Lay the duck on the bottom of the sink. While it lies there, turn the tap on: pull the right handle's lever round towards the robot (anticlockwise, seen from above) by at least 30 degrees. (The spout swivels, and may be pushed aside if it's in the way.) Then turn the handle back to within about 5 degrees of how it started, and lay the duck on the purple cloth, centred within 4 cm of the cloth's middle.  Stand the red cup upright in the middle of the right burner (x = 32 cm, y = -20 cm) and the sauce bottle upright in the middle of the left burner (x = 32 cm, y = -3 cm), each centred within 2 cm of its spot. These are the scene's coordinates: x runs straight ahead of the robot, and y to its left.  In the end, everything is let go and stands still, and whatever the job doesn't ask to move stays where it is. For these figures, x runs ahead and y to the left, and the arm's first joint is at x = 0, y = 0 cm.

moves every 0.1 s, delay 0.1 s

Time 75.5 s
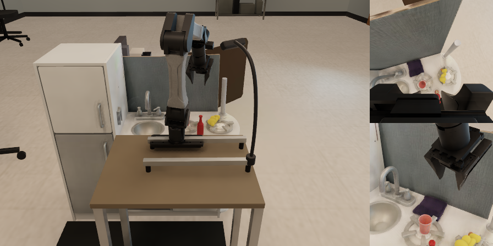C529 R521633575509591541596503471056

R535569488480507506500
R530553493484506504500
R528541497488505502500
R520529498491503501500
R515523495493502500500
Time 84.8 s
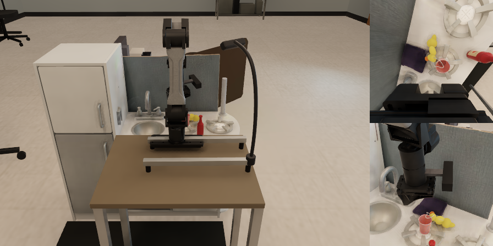C529 R484659574503598518538515409013

R499498500
R499497500
R499497500
R503497502500499501540
R507497504500500500540
R519496509501500500530
R529495515502500499509
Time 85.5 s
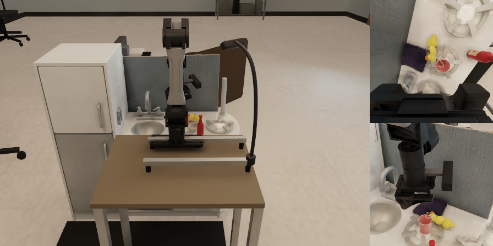C529 R484658573502598518538516409053

R546496525503501498500
R556497533504500497500
R557506534503499497500
R555514528501498498500
R545518522500497498500
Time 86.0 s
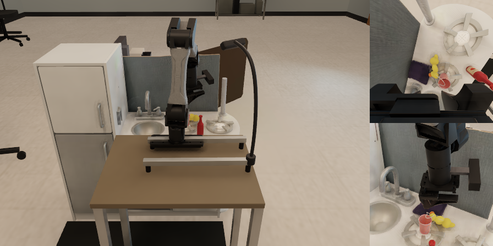C529 R501656583505597523533520408057

R538518521501496498500
R528514519502496498500
R521511518503497499500
R516508515503497499500
R513506513503498499500
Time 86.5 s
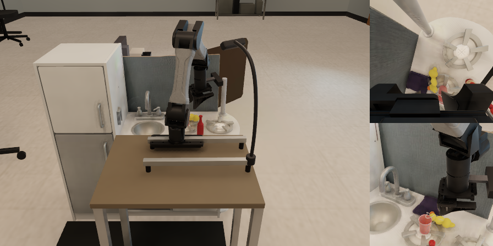C529 R511660586505597522534519408057

R511506512502498499500
R511506512
R511506512
R511507510
R509507507
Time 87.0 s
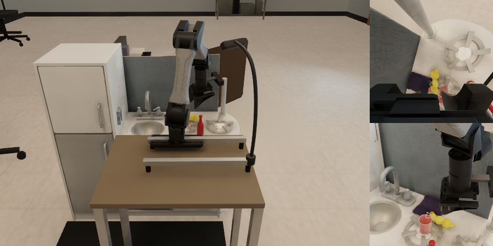C529 R512661588505597523535519408057

R506504504
R503501504
R501499504
R500499502
hold
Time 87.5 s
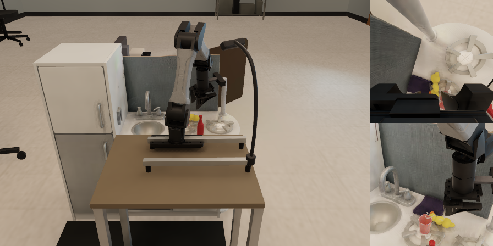C529 R514662589506597524536520409057

hold
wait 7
R500516499
R500529499500501500500
R500537498
R499530495
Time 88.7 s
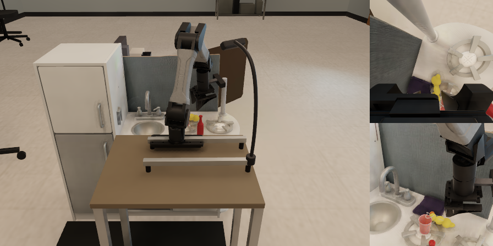C529 R514667590506597524536520409057

R500525497
R501519501
R501520501502501499500
R500520497
R500518496
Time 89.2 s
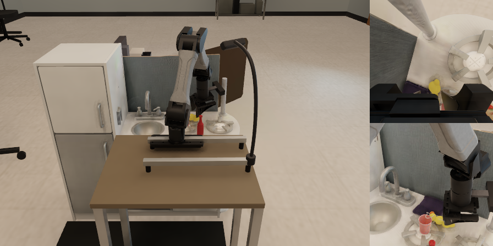C529 R514674590506597524536521409057

R500515496
R501514497
R500514496
R500515495
R500513494
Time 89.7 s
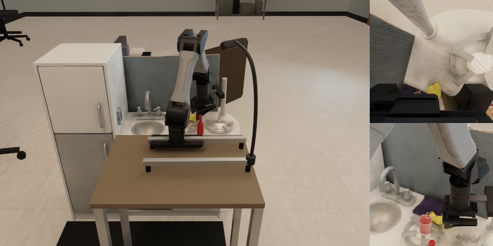C529 R514679591506597525536521409057

R499509493
R499506493
R500505494
R500505494
R500505494
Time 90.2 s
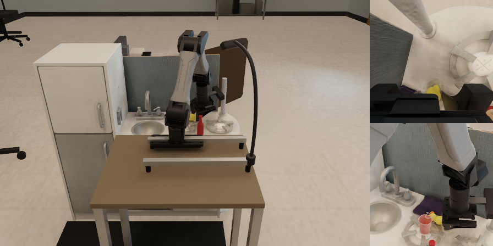C529 R514680590506597525536521409057

R500504494
R500503496
R501501498
hold
hold
R501501499500501499460
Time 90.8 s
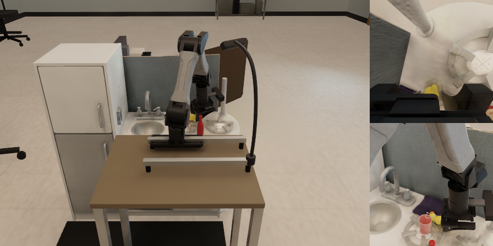C529 R514681589506597524536521409057

R501500500500501499460
R501500500500501499471
R501499501500501499491
R500499500500500499491
R500499501500500499491
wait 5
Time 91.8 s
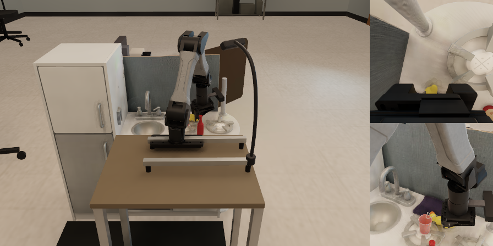C529 R514682589507597524535520409024

R500494501
R500489501
R501473503
R500458504
R492441502501501500490
R486428504503502499490
R468433495504504499490
R451446485503505500490
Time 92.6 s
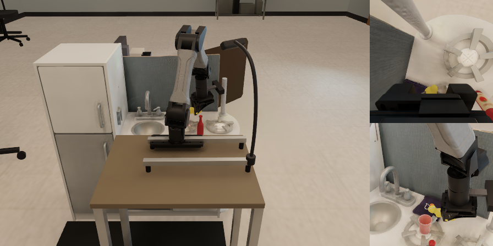C529 R512669588509597524534520408024

R434472471500508500490
R426494459497511501490
R430519464497513500490
R437531475499515500490
R449533494503515499490
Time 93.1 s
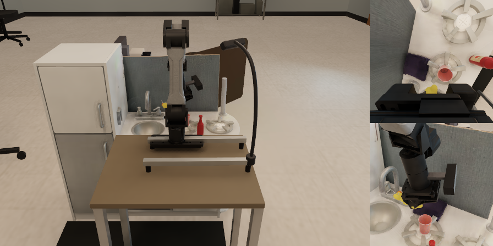C529 R483665574513597522529517406024

R456534507506514499490
R457527511506511500490
R456517510506509501490
R453506510505507502490
R450499513505505502490
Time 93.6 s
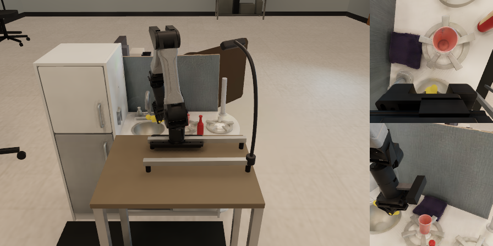C529 R466677572518596522522518404024

R449495516505505503490
R451495512503504502490
R463498504500504501490
R474501498498503500490
R495505492497503500490
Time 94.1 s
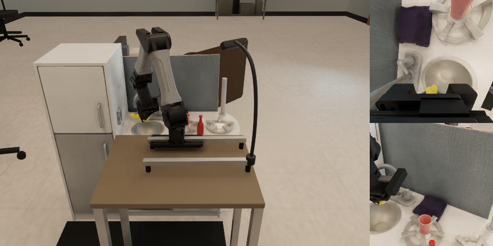C529 R448676577516595528519525405024

R510508489497502500490
R524512486497501499490
R533515483
R530517490
R520517498503498503490
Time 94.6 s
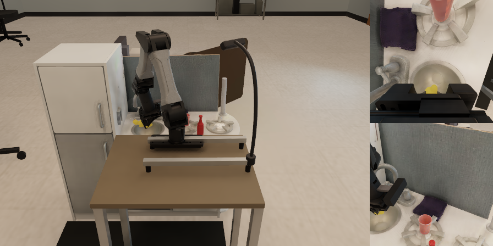C529 R458683568521596520516517403024

R505519507505497504490
R498524509505496504490
R496524507503497503490
R497519504502497503490
R497509505502498503490
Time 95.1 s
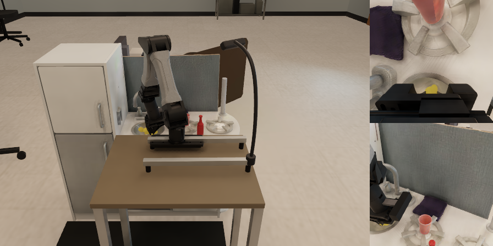C529 R460692568520595524516521404024

R497503505502498503490
R498501504501498502490
R499501501
hold
hold
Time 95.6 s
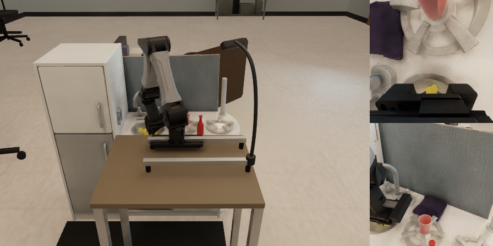C529 R459692570519595526517523404024

hold
R499502499
R498502498
R498501498
hold
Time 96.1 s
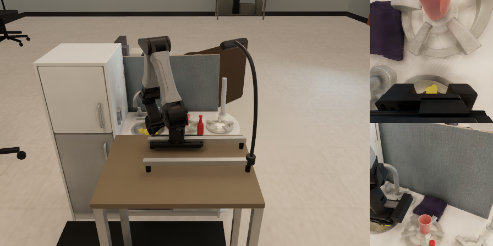C529 R460693570518595526518523404024

hold
hold
hold
hold
R500499500500500500534
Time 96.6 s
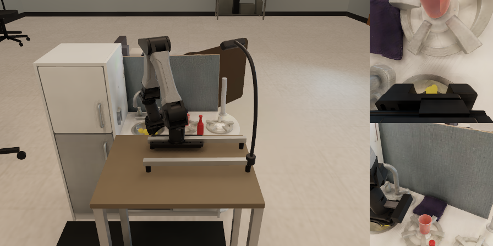C529 R459693570518595526518522404024

R500500500500500500534
R500500500500500500525
hold
hold
hold
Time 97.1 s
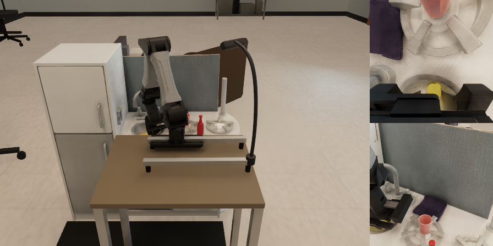C529 R459693570518595526518522404056

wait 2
R500494500
R500489500
R500472501
R501456502
R503440514508503501500
R507435525514505502500
R512442535520508502500
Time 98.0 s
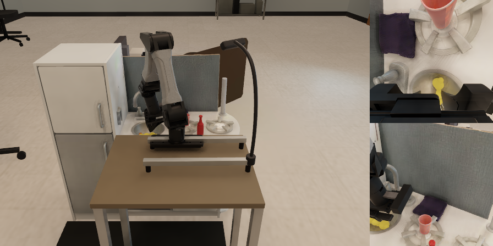C529 R458681573515594530517528405056

R518452539524510500500
R519463538523510499500
R515466539524510500500
R511468535521508500500
R508469530518507501500
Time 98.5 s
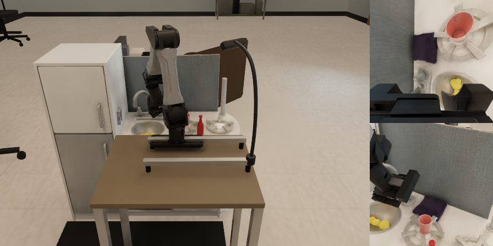C529 R463668586516585551508550414056

R505474522514506501500
R505479516510505500500
R504483511507504500500
R505485508506504500500
R504485508506504500500
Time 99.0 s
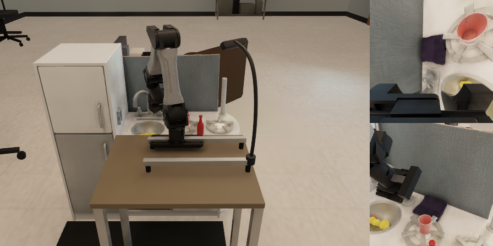C529 R463665589517581556507556417056

R504485508506504500500
R504487507505504500500
R503492505503503500500
R502498502
hold
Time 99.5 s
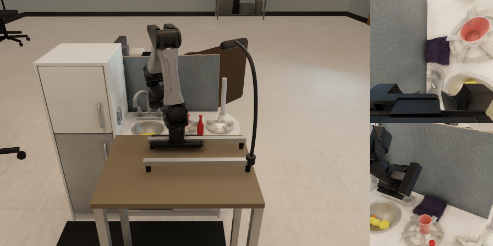C529 R464661591519578560504560420056

hold
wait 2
R502509505
R504516509
R505521512
R501520510
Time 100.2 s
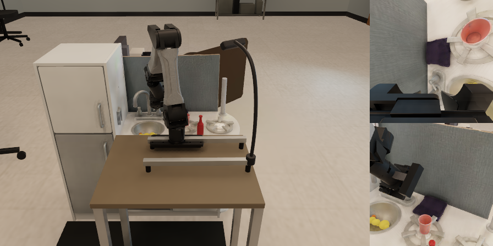C529 R466662593520578560502561421056

R498516510499496500500
R495511513501495500500
R495511514501495501500
R494512513500496501500
R493512511500495501500
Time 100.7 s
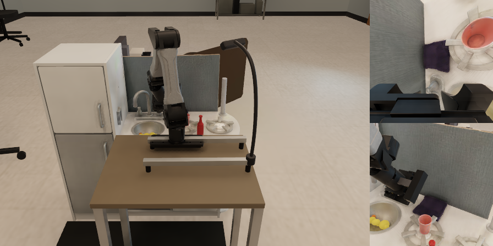C529 R469668595522578559501560420056

R492511511500495501500
R493512511499495501500
R493511510499495501500
R493509508499495501500
R492507505499495501500
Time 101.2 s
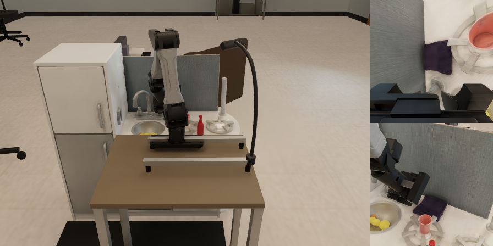C529 R469670597522577559501561421056

R491506504499495501500
R491507504499495501500
R491507504499495501500
R493506503499496501500
R495503501499497501500
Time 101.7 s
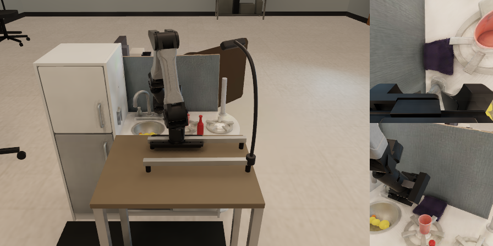C529 R468671598520578560503560420056

R497500501
hold
hold
hold
hold
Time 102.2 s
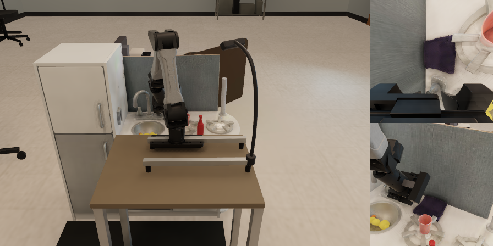C529 R467671599518578560504560420056

hold
R501501499500501499460
R501501499500501499460
R501501499500501500466
R500501498499500500485
R500502498499500500486
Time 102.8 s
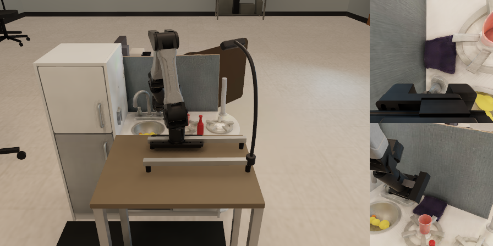C529 R467671599518578560504561421023

R500502498499500500486
R500502498499495500490
R500502498499490500490
R500502498499483500490
R500502498500477500490
R499502498501474500490
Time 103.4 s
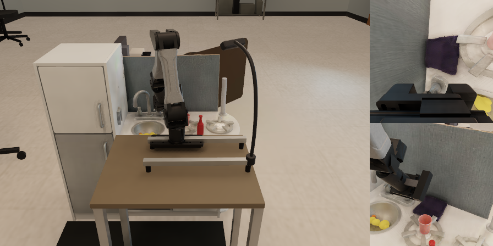C529 R467671599510579560514559420022

R498502497501472499490
R498502497502471499490
R498502497502470499490
R498502497502470499490
R498503497501470498490
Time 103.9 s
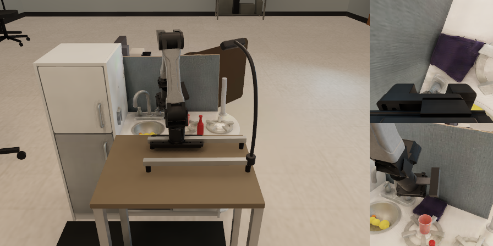C529 R467671599490579561535560428022

R498503497501473498490
R498503497500476498490
R498503497500484498490
R498503497500490499490
R498503497500495499490
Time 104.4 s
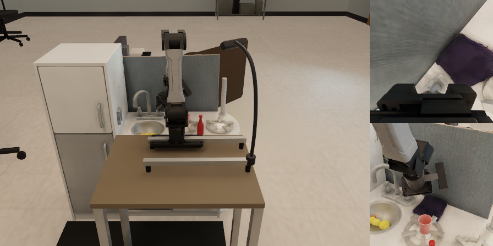C529 R466671599474578556555560442022

R498503497
R498503497
R498503497
R498503497
R499503497
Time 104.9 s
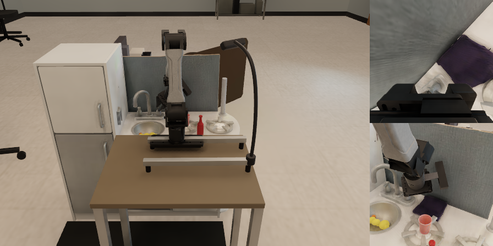C529 R466671599473578556556560444022

R499503497
R498503498
R499503498
R499503498
R499503498
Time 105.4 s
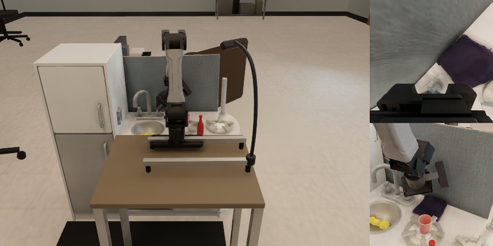C529 R466671599472578556556561444022

R499503498499504500490
R499503498499508500490
R500503498499516500490
R502503498499524500490
R502503498500529499490
R502503498500532497490
R502503498500533497490
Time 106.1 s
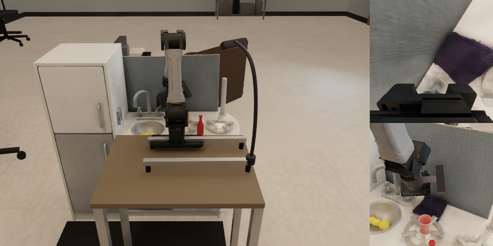C529 R466671599483579559541561432022

R503502499501534497490
R503503498501533497490
R503503498501533498490
R504503498501530498490
R504503498501527499490
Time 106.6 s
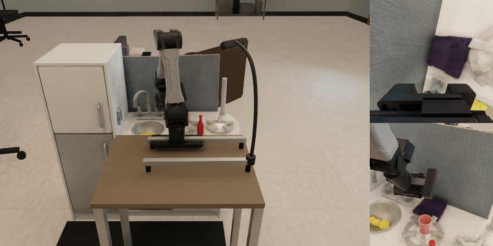C529 R467671599504579561521559422021

R504503499501519499490
R504503499501513500490
R503503498501508499490
R503503498500506499490
R503503498500505498490
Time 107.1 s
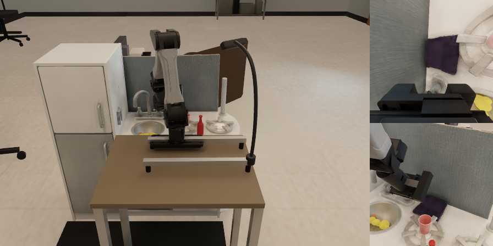C529 R467671599513579560508560420021

R503503498500505498490
R503503498500504498490
R503503498500504497490
R503503498500504497490
R503503498500504497490
R503503498500504497490
R503503498500504497490
R503503499500504497490
R503503498500504497536
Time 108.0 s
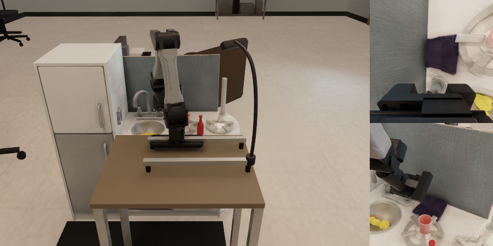C529 R467671599513579560507560420021

R503503498500504497536
R503502499501504497530
R503496501502503498508
R503493502502502499500
R502493502
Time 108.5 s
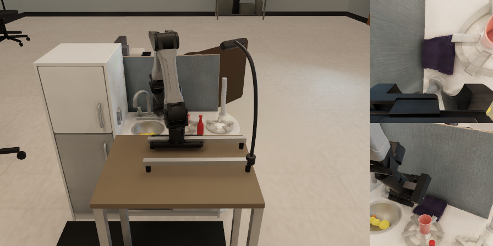C529 R467673598517579559506559419056

R501494502
R500494501
R500494501
R498490498
R497487495
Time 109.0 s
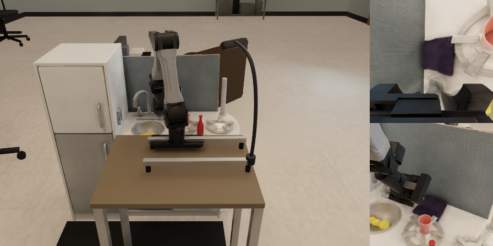C529 R468673598518579559506559420056

R495480485
R493479473497499500500
R492493458488498498500
R492507451481496497500
R493525443473495496500
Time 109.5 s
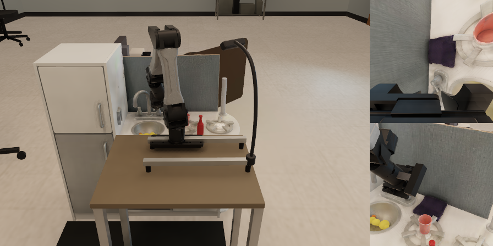C529 R463663593515579560507559420056

R493535436467493495500
R492532441469493496500
R489526450472493498500
R491522462478495499500
R493521468481497500500
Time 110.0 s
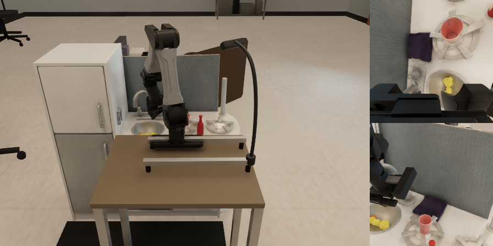C529 R461670576518591536517534407056

R496517476486498501500
R496513483490499501500
R496511489493499502500
R495510492494499502500
R495509493495499502500
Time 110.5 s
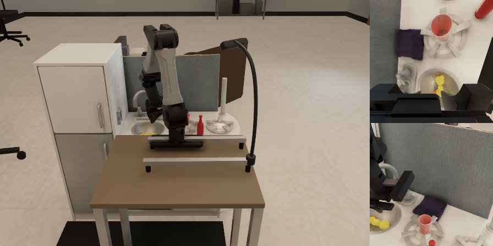C529 R461672572519594530517526405056

R495509493495499502500
R496508494495499501500
R497505496497499501500
R498501498
hold
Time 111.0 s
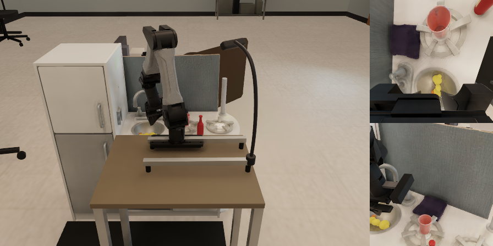C529 R460674570517595525518522404056

hold
hold
R502515498495500499495
R503528496491499498495
R504537495488499497500
R504526495491500498500
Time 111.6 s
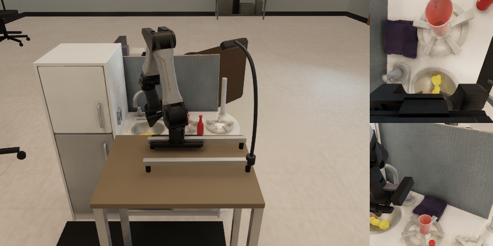C529 R460679569518596520518517403049

R503520497495499499500
R503516501
R502519503
R502519505
R500515509503499501500
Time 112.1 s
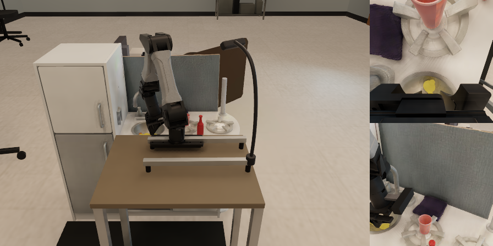C529 R461688565521597511518507402050

R499511512504499502500
R499510512505499502500
R499510512504499502500
R500510511504499501500
R500510510504499501500
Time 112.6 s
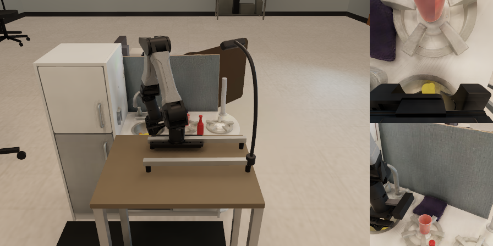C529 R461692566520597511518507402050

R500506510504499501500
R500503511504499501500
R500502510504499501500
R501502509503499501500
R501502509503499501500
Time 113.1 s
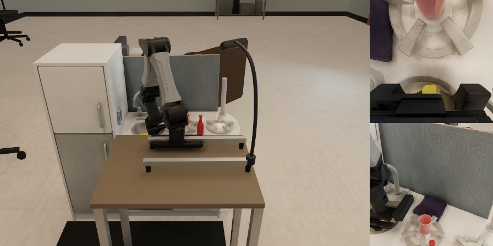C529 R460694566520597511518508402050

R501502509503499501500
R501501508
R502501506
R502500505
R501500502
